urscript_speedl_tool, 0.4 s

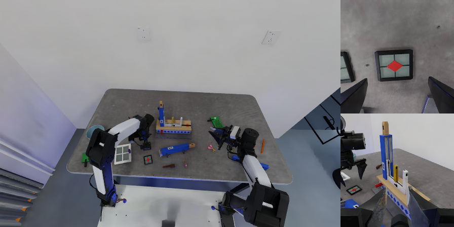R 233 648 417, -80 13 58, 59 4 81, 24. L -145 835 444, 1 100 3, -16 -3 99, 75. Camera 890, 1 77 64, 100 -1 0

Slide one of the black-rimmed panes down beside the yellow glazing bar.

speedl(in_tool([0.000, 0.000, 0.000, 0.00, 0.00, 0.00]), a=5) # right
rq_move(187) # right
speedl(in_tool([-0.001, 0.001, 0.002, 0.01, 0.00, 0.00]), a=5) # left
rq_move(35) # left
